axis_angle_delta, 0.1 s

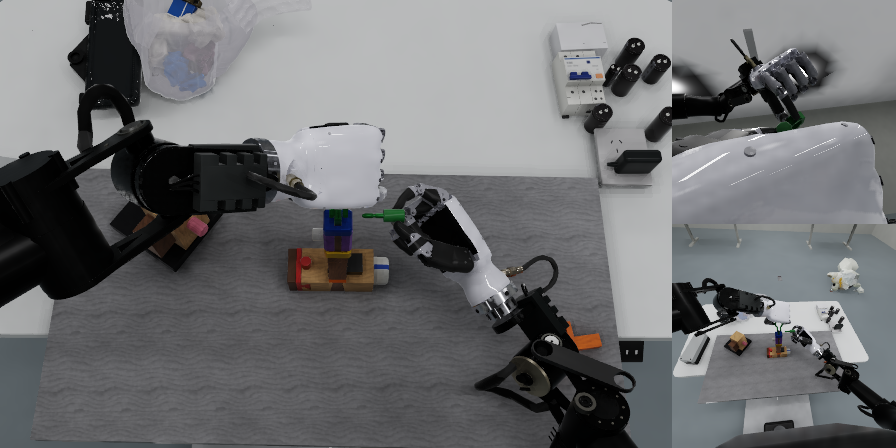R 440 -59 258, 8 65 76, 99 2 -12, 13, tips -55 118 183, -63 158 202, -63 120 151, -83 124 141, -103 129 132. L 457 8 295, 18 1 -98, 3 -100 0, 35, tips 36 110 188, 38 181 198, 43 127 147, 64 131 139, 85 135 132. Camera 150 3 977, 36 1 -93, 2 -100 0

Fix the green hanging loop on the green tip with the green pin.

right position: 0.0 0.6 -0.2; rotation: 0.80 0.56 0.21 0.4; gripper: 0.0; thumb: 0.0 0.0 0.0; middle: 0.0 0.0 0.0
left position: 0.1 -0.1 0.2; rotation: -0.42 -0.71 0.56 0.3; gripper: 0.0; thumb: 0.0 0.0 0.0; middle: 0.0 0.0 0.0
